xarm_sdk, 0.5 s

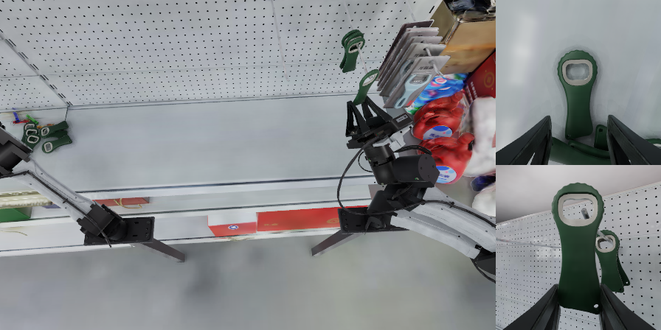R 186 -264 372, 80 39 46, 44 -90 -1, 36. L 285 816 42, -8 24 -97, 96 28 -1, 52. Camera -187 -3 928, 39 -1 -92, -4 -100 -1
right.set_servo_cartesian([186.5, -263.7, 372.3, -1.4, -62.4, -152.5])
right.set_gripper_position(310)
left.set_servo_cartesian([285.5, 816.2, 41.9, -179.7, -14.5, 106.3])
left.set_gripper_position(450)

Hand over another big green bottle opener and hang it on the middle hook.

right.set_servo_cartesian([216.3, -267.9, 364.0, 2.2, -64.9, -161.5])
right.set_gripper_position(0)
left.set_servo_cartesian([281.4, 825.8, 2.5, -179.5, -14.4, 106.7])
left.set_gripper_position(454)
